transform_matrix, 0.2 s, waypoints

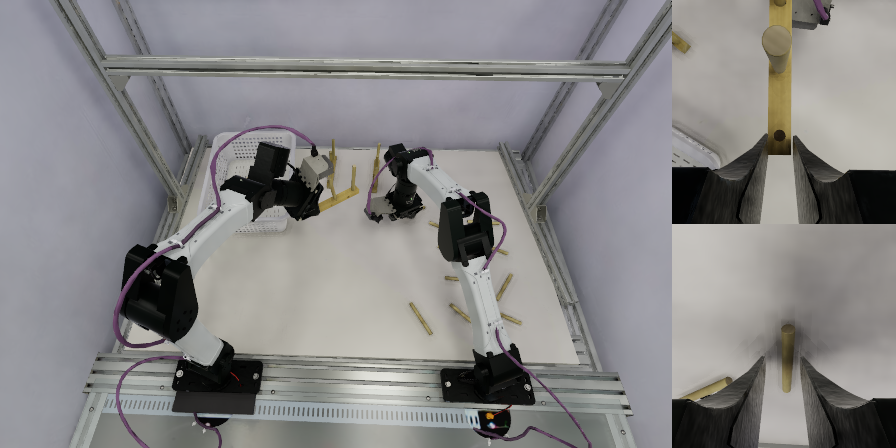R 484 -165 16, 2 1 -100, 88 48 2, 26. L 364 99 195, 44 -64 -63, -82 -57 0, 18. Camera -181 15 928, 56 3 -83, 4 -100 -1
right matrix: -0.480 0.877 0.016 0.484 0.877 0.480 0.013 -0.165 0.003 0.020 -1.000 0.016; gripper: 0.026
left matrix: 0.363 -0.819 0.445 0.364 -0.514 -0.574 -0.638 0.099 0.777 0.003 -0.629 0.195; gripper: 0.018

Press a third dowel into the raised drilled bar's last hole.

right matrix: -0.478 0.877 0.043 0.488 0.878 0.478 0.024 -0.162 0.000 0.050 -0.999 0.014
left matrix: 0.362 -0.819 0.445 0.364 -0.513 -0.573 -0.639 0.099 0.778 0.003 -0.628 0.195; gripper: 0.000
